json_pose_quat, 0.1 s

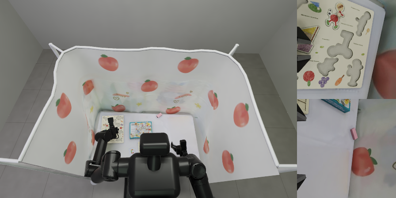R 251 -229 146, 80 12 -59, 14 -99 -1, 86. L 404 344 50, 47 11 -88, 22 -98 0, 19. Camera -112 40 1499, 51 -2 -86, -1 -100 1
{"right": {"position": [0.251, -0.229, 0.146], "rotation": [0.038, -0.890, -0.060, -0.451], "gripper": 0.086}, "left": {"position": [0.404, 0.344, 0.050], "rotation": [0.028, -0.963, -0.105, -0.246], "gripper": 0.019}}

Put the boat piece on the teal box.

{"right": {"rotation": [0.039, -0.890, -0.061, -0.451]}, "left": {"position": [0.410, 0.353, 0.049], "rotation": [0.031, -0.962, -0.113, -0.246], "gripper": 0.020}}
